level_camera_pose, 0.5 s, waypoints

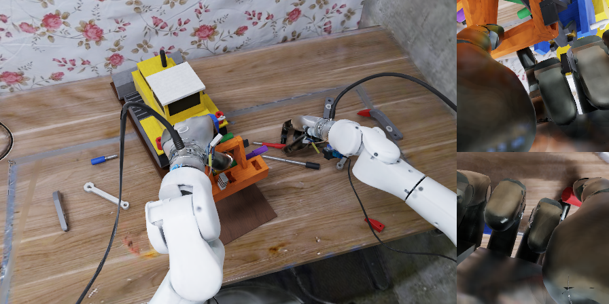R 150 883 620, -69 73 2, -18 -15 -97, 11, tips 54 -144 238, 54 -165 238, 48 -134 149, 70 -130 139, 78 -143 115. L -13 632 439, 36 86 36, -57 -11 81, 18, tips -23 143 236, -24 169 236, -7 147 143, 14 148 139, 24 161 123. Camera 893, 0 83 56, 100 0 0
R538721405431573502482485403011t500500500i500500500m500500500r500500500l500500500 L497658360536586536443489581018t500500500i500500500m500500500r500500500l500500500

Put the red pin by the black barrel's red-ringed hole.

R538716405431573502481485403000 L497658360535586537443489581000
